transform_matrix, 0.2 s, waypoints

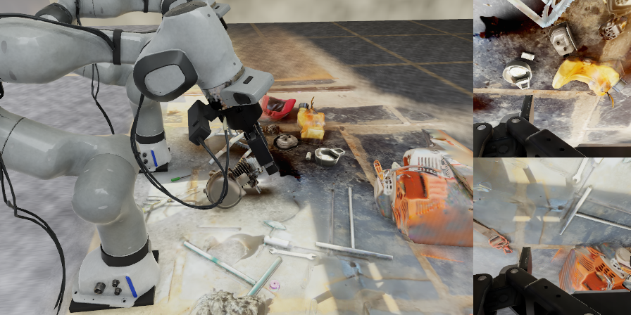R 343 -349 385, 45 3 -89, -2 100 2, 88. L 348 359 406, 49 2 -87, 2 100 3, 88. Camera 204 -957 770, 10 85 -52, 99 -11 0
right matrix: -0.891 -0.019 0.453 0.343 -0.008 1.000 0.027 -0.349 -0.453 0.020 -0.891 0.385; gripper: 0.088
left matrix: -0.870 0.021 0.493 0.348 0.033 0.999 0.016 0.359 -0.493 0.030 -0.870 0.406; gripper: 0.088

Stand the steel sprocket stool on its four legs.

left matrix: -0.888 0.063 0.456 0.352 0.078 0.997 0.015 0.357 -0.454 0.049 -0.890 0.398; gripper: 0.082
